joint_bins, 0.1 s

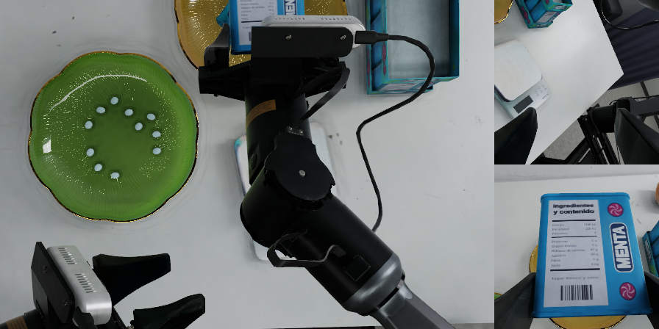R joints 44 104 -88 -44 46 68, 429 -43 229, 75 3 -66, 0 -100 -4, 80. L joints -22 57 -48 -58 54 19, 176 57 289, 23 -83 -51, -43 -56 71, 63. Camera 288 -29 805, 0 2 -100, -4 -100 -2

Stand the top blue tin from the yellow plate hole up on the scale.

126 116 139 132 117 115 189 128 128 128 128 128 128 165
